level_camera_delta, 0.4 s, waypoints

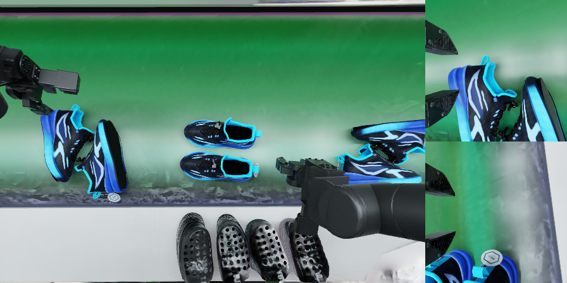R 231 693 26, 10 96 25, -99 7 10, 52. L -474 661 204, -25 97 -3, -4 -4 -100, 53. Camera 850, 0 99 13, 100 0 0

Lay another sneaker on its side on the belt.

R445501482514498499502 L494496501502501486501
